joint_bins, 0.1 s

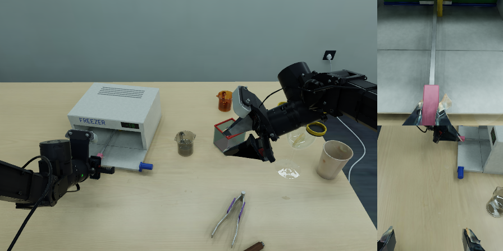R joints 15 106 95 -52 -51 -59, 381 -63 203, 5 83 -56, 100 -7 0, 61. L joints 2 106 47 28 10 7, 475 291 39, 83 -14 -54, -17 -99 0, 14. Camera -34 30 605, 76 0 -65, -1 -100 0

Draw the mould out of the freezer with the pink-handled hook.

128 128 128 128 128 128 181 131 120 117 130 131 129 0
